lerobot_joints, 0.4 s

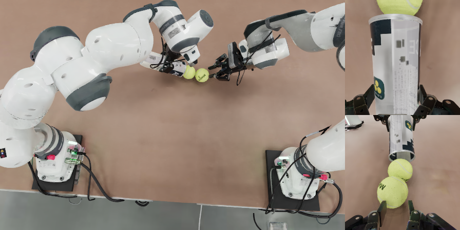R joints 10 26 20 -132 92 143 -150, 411 -142 46, -3 77 -64, 100 5 0, 39. L joints -73 41 23 -90 1 105 36, 407 103 101, -2 48 -88, -100 -6 -2, 75. Camera -160 24 1071, 31 1 -95, 7 -100 1
{"right_j1.pos": 10.1, "right_j2.pos": 26.1, "right_j3.pos": 20.1, "right_j4.pos": -131.9, "right_j5.pos": 91.5, "right_j6.pos": 143.2, "right_j7.pos": -149.6, "right_grip.pos": 46, "left_j1.pos": -72.7, "left_j2.pos": 40.9, "left_j3.pos": 23.2, "left_j4.pos": -89.6, "left_j5.pos": 1.2, "left_j6.pos": 105.4, "left_j7.pos": 36.1, "left_grip.pos": 87}

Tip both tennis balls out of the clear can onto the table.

{"right_j1.pos": 10.1, "right_j2.pos": 26.1, "right_j3.pos": 20.1, "right_j4.pos": -131.9, "right_j5.pos": 91.5, "right_j6.pos": 143.2, "right_j7.pos": -149.6, "right_grip.pos": 47, "left_j1.pos": -73.9, "left_j2.pos": 38.8, "left_j3.pos": 24.1, "left_j4.pos": -93.7, "left_j5.pos": 1.0, "left_j6.pos": 107.0, "left_j7.pos": 37.1, "left_grip.pos": 40}
